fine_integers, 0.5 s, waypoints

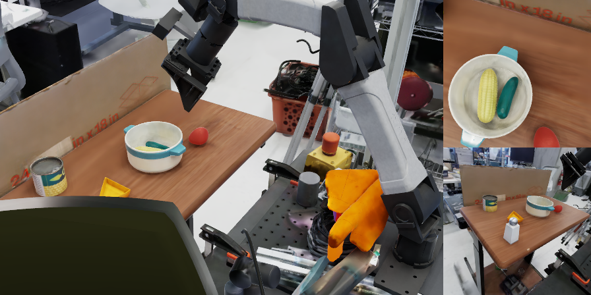R 507 -43 145, 51 19 -84, 35 -94 1, 72. Camera -110 744 687, 47 -68 -56, -82 -57 0
50689,-4285,14520,-28781,-5289,-8517,7192

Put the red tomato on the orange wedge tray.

48781,-10299,9111,-28006,-7466,-7627,7151
